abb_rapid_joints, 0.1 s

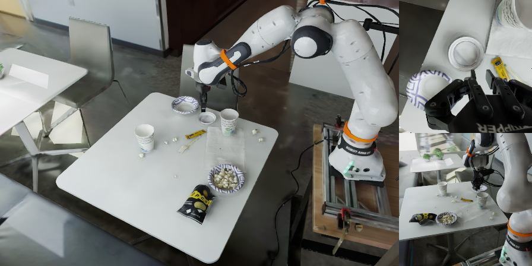R joints -1 40 -10 -97 9 136 -36, 667 -116 101, -2 0 -100, -34 94 0, 26. Camera 315 995 997, 24 -70 -67, -95 -31 0
MoveAbsJ [-1.0,40.0,-10.1,-97.1,9.4,135.7,-36.0], vmax, fine, tool0;
g_MoveTo 26.1;

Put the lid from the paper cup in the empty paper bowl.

MoveAbsJ [0.1,35.6,-10.4,-105.2,9.9,140.6,-34.0], vmax, fine, tool0;
g_MoveTo 26.4;
